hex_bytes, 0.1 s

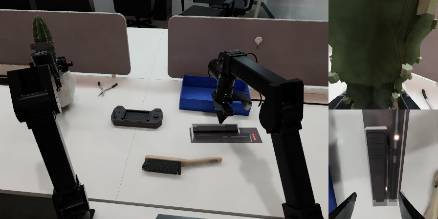R 213 608 667, 0 100 -2, 0 -2 -100, 63. L -467 475 841, -39 18 90, 92 1 40, 58. Camera 698, 0 65 76, 100 0 0

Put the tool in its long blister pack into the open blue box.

8008008008008008004AE7F37438098528007F6CB9
